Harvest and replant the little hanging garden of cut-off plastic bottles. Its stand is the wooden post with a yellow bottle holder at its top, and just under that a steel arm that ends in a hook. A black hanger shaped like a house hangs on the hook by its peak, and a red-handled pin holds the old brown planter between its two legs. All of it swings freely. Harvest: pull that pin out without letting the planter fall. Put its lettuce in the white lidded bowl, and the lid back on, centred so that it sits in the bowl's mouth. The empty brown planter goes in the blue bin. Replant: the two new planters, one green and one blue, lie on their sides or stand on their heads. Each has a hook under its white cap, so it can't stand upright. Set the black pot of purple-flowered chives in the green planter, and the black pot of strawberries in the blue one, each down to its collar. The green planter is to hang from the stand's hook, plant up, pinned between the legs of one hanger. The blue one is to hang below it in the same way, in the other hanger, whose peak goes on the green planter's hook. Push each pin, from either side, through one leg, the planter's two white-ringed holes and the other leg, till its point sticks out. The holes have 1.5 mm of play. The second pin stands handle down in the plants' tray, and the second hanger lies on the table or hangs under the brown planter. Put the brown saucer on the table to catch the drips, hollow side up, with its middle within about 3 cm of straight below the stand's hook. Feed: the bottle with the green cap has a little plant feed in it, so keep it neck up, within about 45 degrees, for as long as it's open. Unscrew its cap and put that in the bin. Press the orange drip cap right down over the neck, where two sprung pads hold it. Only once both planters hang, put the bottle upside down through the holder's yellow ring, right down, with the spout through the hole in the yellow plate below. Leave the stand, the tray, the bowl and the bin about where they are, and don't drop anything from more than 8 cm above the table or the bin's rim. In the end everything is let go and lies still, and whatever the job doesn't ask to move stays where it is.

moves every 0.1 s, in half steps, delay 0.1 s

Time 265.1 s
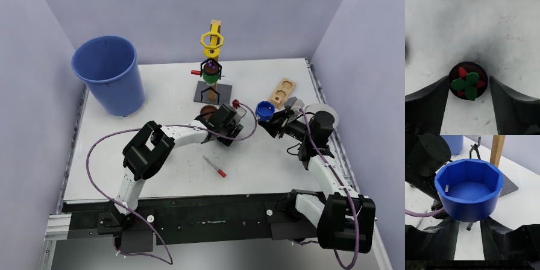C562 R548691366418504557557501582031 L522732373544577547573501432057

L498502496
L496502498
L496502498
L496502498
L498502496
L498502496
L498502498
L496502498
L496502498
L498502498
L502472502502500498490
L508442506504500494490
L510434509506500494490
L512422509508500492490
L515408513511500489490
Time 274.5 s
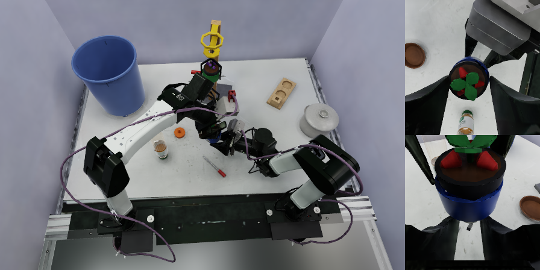C562 R504711354406504535535501594031 L508689356563576512517502401057

hold
hold
L500502500498500502518
L498502500498500502518
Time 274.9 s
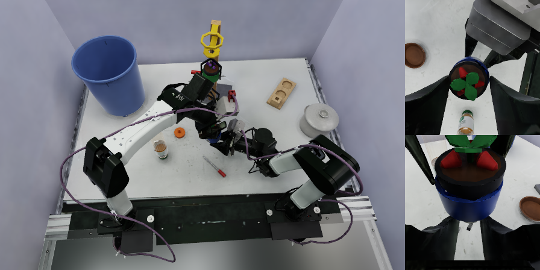C562 R504711354406504535535501594031 L508689356563576512517502401057

L498502500498500502518
L500500498
R500502504
R500502504
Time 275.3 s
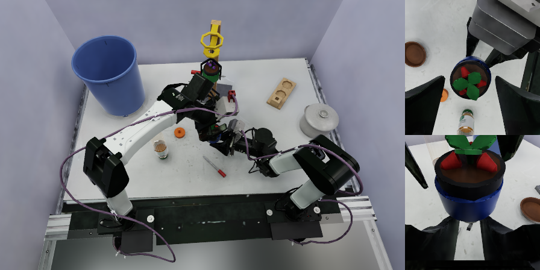C562 R504711354406503534534500594031 L507689356562577513517502402074

R500502504 L484476497
R500502504 L466452494
L458438492
L452432491
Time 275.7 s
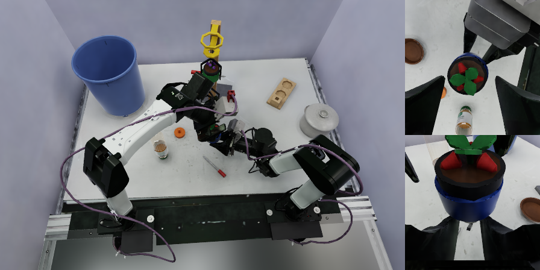C562 R504711354406503534534500594031 L505688355561578511518501402074

R529500512498510498490 L465446490504504496500
R557498521498520498490 L481464487504508496500
R579494527496526498490 L493482486502510496500
R598498532496532498490 L505502484504516502494
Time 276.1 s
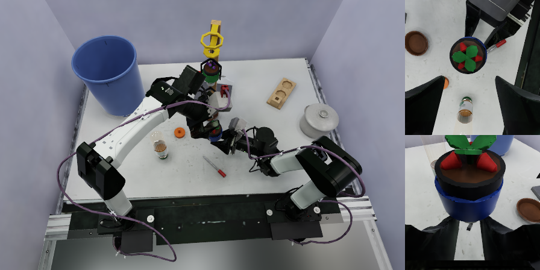C562 R506709356407502537537499593031 L500682355560579512518502402074

R603510528492534496490 L511516479506522506494
R599522524488532493490 L518526473505526510495
R597524522486532493490 L520542469507532516493
R599524524488532495490 L518556469507532522493
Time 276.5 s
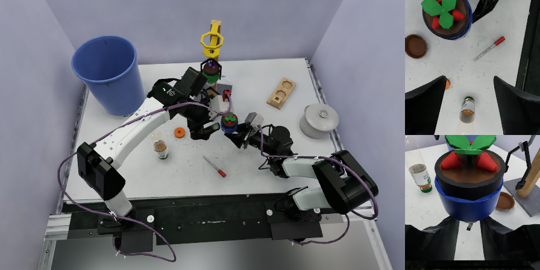C562 R521703363416499554554498584031 L502683352560580509509505400067

R597526522488532495490 L516568473505532524495
R597530520486530495490 L511576475504532528493
R593528517486530495490 L509578475504532528493
R591524515486528497490 L509576475506532528495
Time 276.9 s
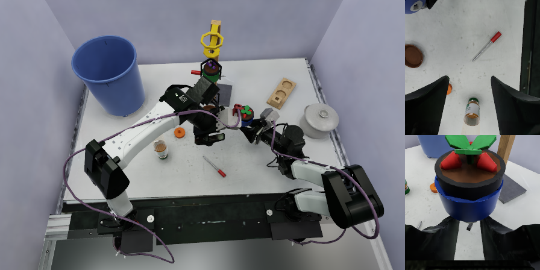C562 R534702368425499566566498575031 L506688348554584504495508400059

R589526513486528497490 L510574473506532528493
R591528515486528497490 L510574473506532528493
R587528515486526497490 L507574474506532528495
R560528505486518497490 L508582470506536532493
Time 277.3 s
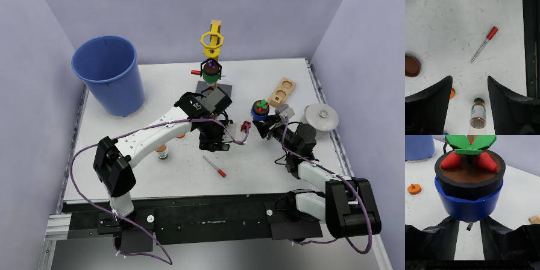C562 R548700373437500578578498563031 L509696344545589500479511403051

R530526498488508499490 L510588465508540535493
R508520492492500500490 L512594461508544539491
R504518494 L512596459510546539500
R506518494 L508590464510544539500
